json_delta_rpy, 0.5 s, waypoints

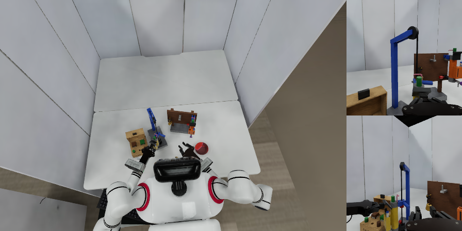R 302 -52 218, 81 58 -1, 58 -81 0, 26. L 341 137 174, 88 -45 -13, -46 -89 0, 0. Camera -112 20 1326, 49 -3 -87, -10 -100 -2

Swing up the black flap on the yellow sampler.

{"right": {"position": {"x": -24.3, "y": 52.2, "z": -27.9}, "rotation": {"roll": -0.2, "pitch": -0.6, "yaw": 12.7}, "grip": 0.41}, "left": {"position": {"x": 11.4, "y": -6.5, "z": 12.2}, "rotation": {"roll": 0.0, "pitch": -0.1, "yaw": -0.2}}}
